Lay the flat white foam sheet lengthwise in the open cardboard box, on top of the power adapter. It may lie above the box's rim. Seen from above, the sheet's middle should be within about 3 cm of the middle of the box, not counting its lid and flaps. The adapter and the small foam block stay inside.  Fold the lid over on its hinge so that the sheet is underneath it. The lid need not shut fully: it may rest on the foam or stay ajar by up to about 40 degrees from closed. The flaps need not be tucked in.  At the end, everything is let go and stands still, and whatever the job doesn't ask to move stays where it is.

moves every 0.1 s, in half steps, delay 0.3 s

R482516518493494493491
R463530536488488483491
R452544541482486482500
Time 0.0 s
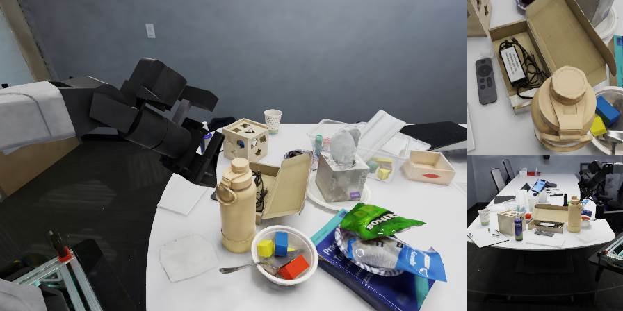C531 R478576349551568552572499431073

R448568527474488482494
R454576522472492479489
R460576520470492479500
R464580522468494477494
R468586527468494477490
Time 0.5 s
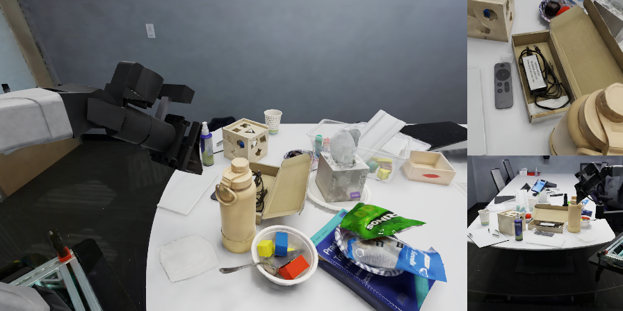C531 R470577360552563557579489440053

R468594525466494477500
R472598527464492477493
R479596530465492475490
R481596532465490473500
R483598532463490473493
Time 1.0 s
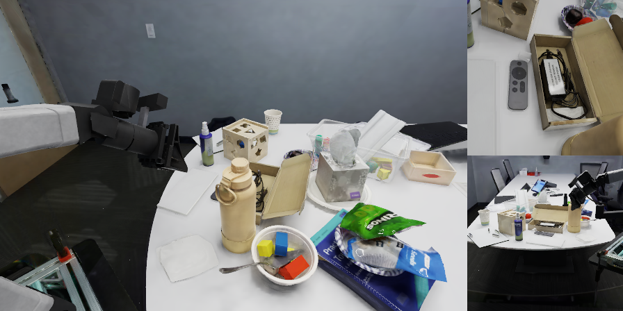C531 R460585372556560558582471450041

R487600531463488473490
R489596535463488473500
R496572518470492481500
R498564524474490480490
R502554544480490478490
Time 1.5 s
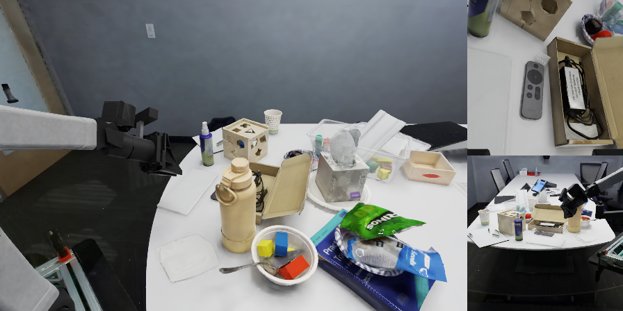C531 R455598384560557556580453463024

R498562558478486476500
R497558536478490482500
R499558534478490482493
R500556546480488480493
R499562556480486478500
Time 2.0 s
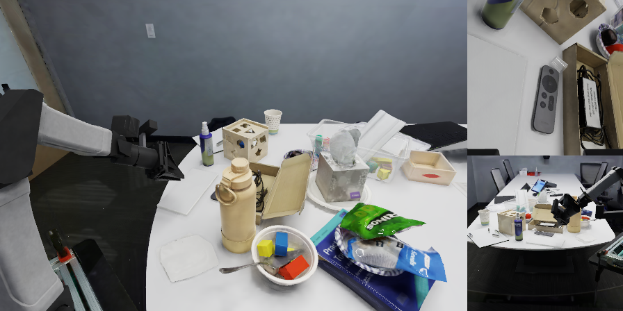C531 R454609394562557555576441475016

R495562537478488482500
R498558526476490484491
R500548524480492484491
R500544526485492485500
R498546520485494487500
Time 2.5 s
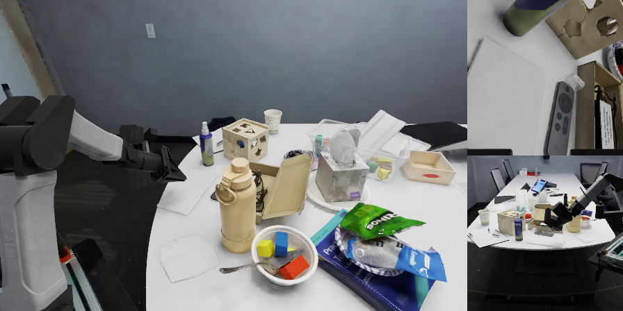C531 R453616404563554556572433484009

R497546512485494489500
R497542510485496489500
R497540506485496491500
R497538506487496491500
R498540504487496493500
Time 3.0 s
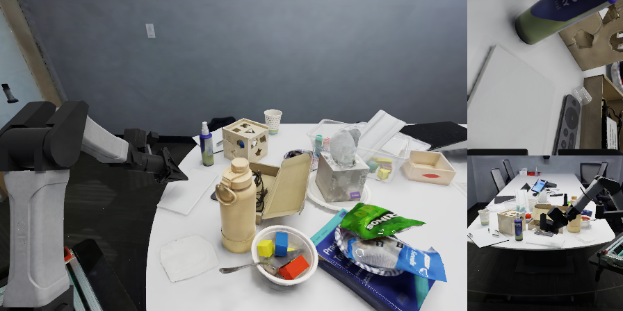C531 R453621411564553556568427491000

R498542504487496493500
R498538502487498493500
R496534496489498495500
R497532494489500495500
R497530492490500497500
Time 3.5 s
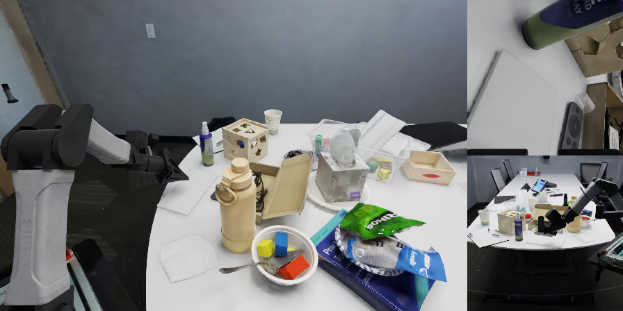C531 R453623414564552556566425495000

R497532492490500497500
R497532490490500497500
R497530490492500497500
R497520492494500499500
R499508494
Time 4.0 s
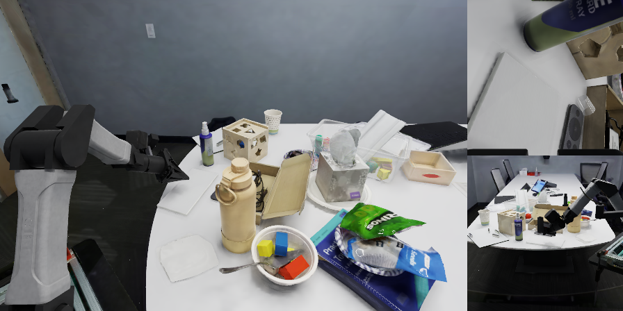C531 R453624414564552556565424496000

R502502496
R502502496
R500502496
R500504496
R500502496
R502502496
R500502496
R500504496
R500502496
R502502496
R502502496
R500502496
R500502496
R500502496
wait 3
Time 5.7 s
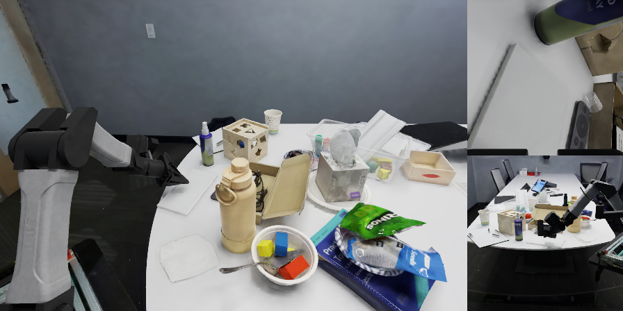C531 R453627413565553554564423498000

hold
R500504502
R500510502
R500514502
R500520500
R500524502
R500528500
R500530500
R500532500
R500528502
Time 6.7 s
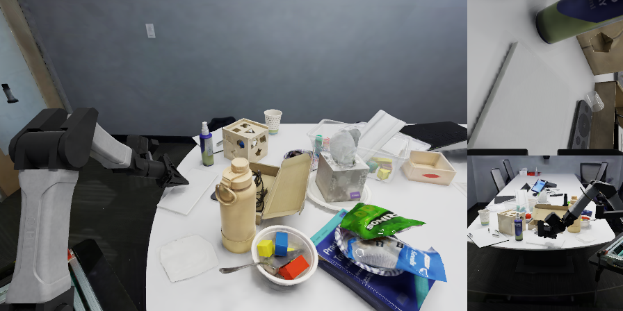C531 R453628413565553554564423498000

R500528500
R500528500
R500528502
R500530502
R500530502
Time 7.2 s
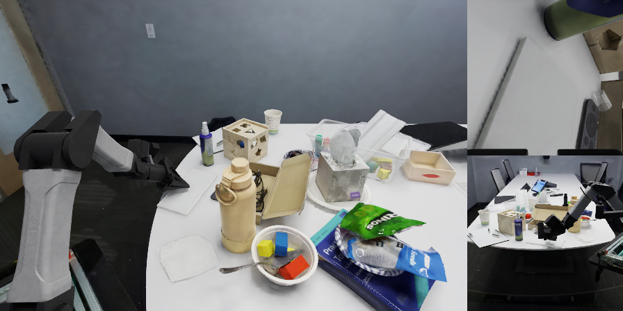C531 R453631413565553554564423498000

R500528502
R500528500
R500530500
R500534498
R500538496
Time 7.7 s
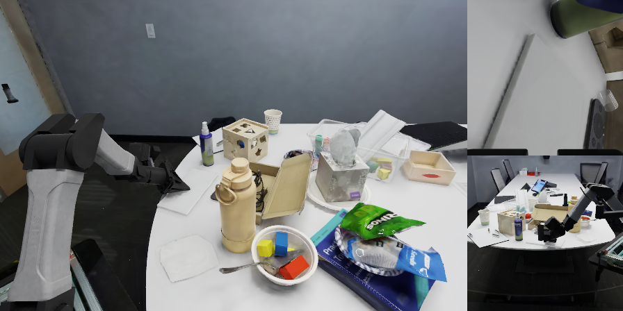C531 R453634413565553554564423498000

R498542496
R500500500500500500500
R500500500
hold
hold
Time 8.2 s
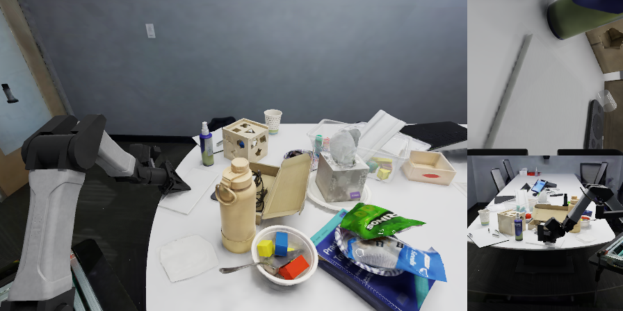C531 R453635414566551555563423496000

R477504510
R454506520
R429504533
R412506549508500503500
R432510545511500505500
R461510534511502505500
R489492527507504505500
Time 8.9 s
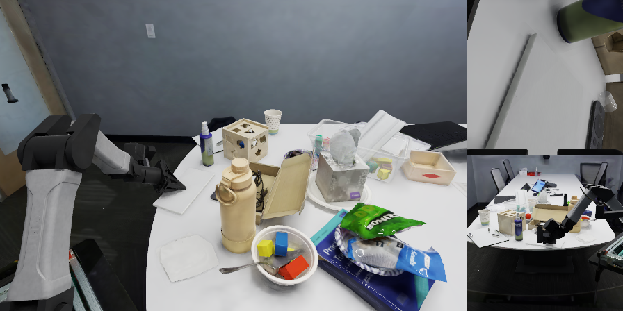C531 R447634415567552553561421499000

R499474528507504505500
R495440529508502503514
R489414529510502503514
R473414529515502505539
R461418530521502506524
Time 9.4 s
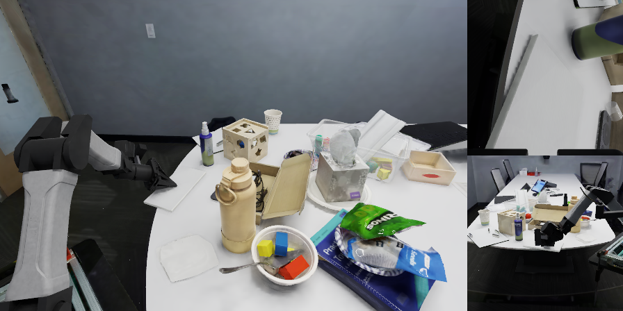C531 R440633418566553553562421501000

R451424533525502506514
R449436531523500506500
R460440528522502504500
R474438527522504504500
R480438526522504504500
